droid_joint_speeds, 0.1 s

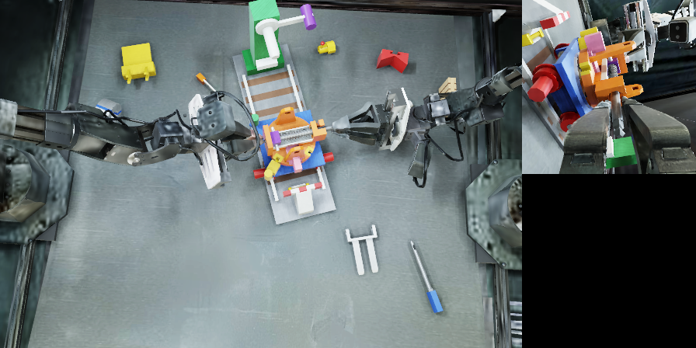R joints -52 23 58 -66 -86 -69, 121 -117 100, -26 97 -1, 21 6 98, 9. L joints 7 0 46 -27 -22 19, 87 23 114, 25 -85 -47, 96 29 -2, 0. Camera -184 7 948, 25 1 -97, 5 -100 1

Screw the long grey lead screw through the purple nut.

[0.00, -0.09, -0.01, 0.01, 0.05, 1.88, 1.00, 0.00, 0.00, 0.00, 0.00, 0.00, 0.00, 1.00]
